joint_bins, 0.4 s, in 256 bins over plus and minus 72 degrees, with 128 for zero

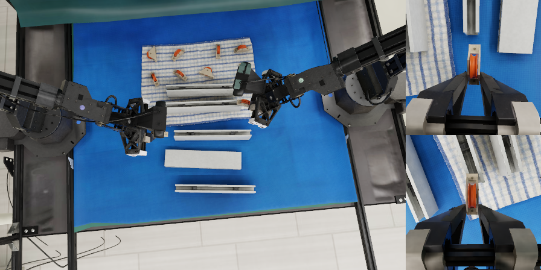R joints 10 -7 42 -16 39 43, -18 -139 85, 13 31 -94, 92 -38 0, 13. L joints -15 -11 49 5 29 -12, -72 155 79, -5 -39 -92, -99 11 1, 13. Camera -284 25 959, 21 -1 -98, -10 -100 -1

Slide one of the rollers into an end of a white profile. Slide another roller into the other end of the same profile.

150 123 140 119 120 137 0 129 128 126 131 128 124 0
